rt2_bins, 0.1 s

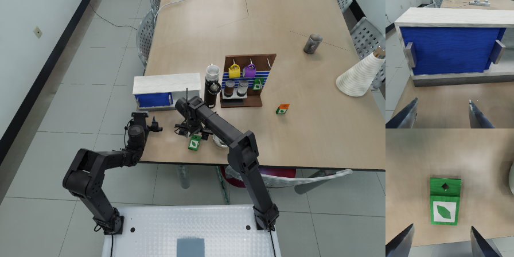R 356 -33 69, 0 0 -100, -28 -96 0, 61. L 455 188 101, 96 -8 -26, -8 -100 0, 57. Camera -88 -31 921, 50 0 -87, -3 -100 -2

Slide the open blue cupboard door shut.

0 128 128 120 128 128 128 75 128 128 128 128 128 128 84
